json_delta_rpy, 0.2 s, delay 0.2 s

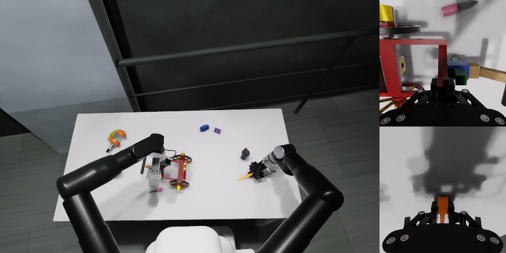R 397 -343 22, -13 40 -91, -96 -29 1, 13. L 440 110 119, -1 0 -100, 16 99 0, 12. Camera 50 -2 1277, 46 -3 -89, -6 -100 0

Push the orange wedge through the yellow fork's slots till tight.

{"right": {"position": {"x": 1.7, "y": 14.9, "z": 20.3}, "rotation": {"roll": 1.1, "pitch": -0.7, "yaw": -1.8}, "grip": 0.00}, "left": {"grip": 0.00}}
